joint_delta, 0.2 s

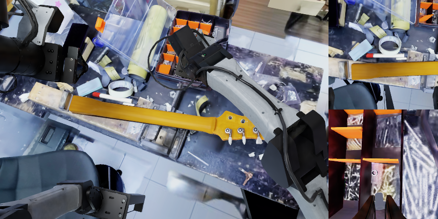R joints 46 148 136 -51 14 48, 451 92 66, 48 14 -87, -5 -98 -19, 13. L joints 12 78 98 -84 7 12, 278 350 314, 45 -2 -89, -2 -100 1, 98. Camera 70 40 721, 32 16 -93, 20 -97 -10

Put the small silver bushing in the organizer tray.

R499515497530495494494 L500500500500500500501
